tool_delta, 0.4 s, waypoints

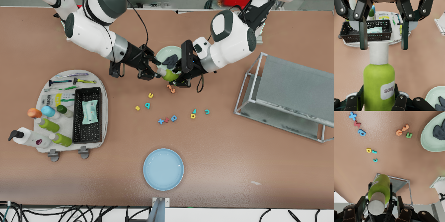R -29 711 422, 70 71 0, 1 0 100, 56. L 26 765 414, -70 71 1, 1 0 100, 47. Camera 1035, 1 95 33, 100 -1 0

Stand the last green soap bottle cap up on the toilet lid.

R495494509501499499460 L500500500500500500460
